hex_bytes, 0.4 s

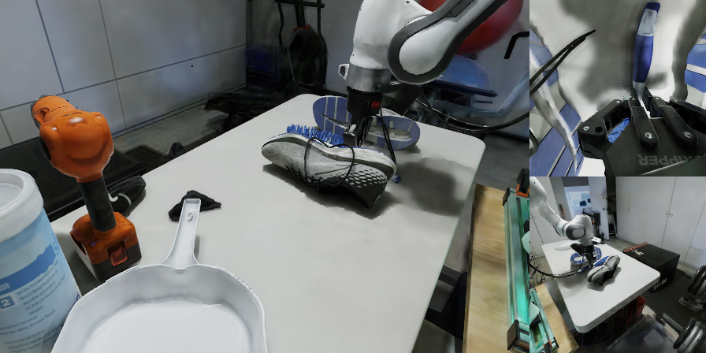R 226 396 706, 0 100 -1, -54 -1 -84, 15. Camera 423, 2 55 84, 100 -4 0

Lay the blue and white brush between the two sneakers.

8017FF8057F57F78078DA
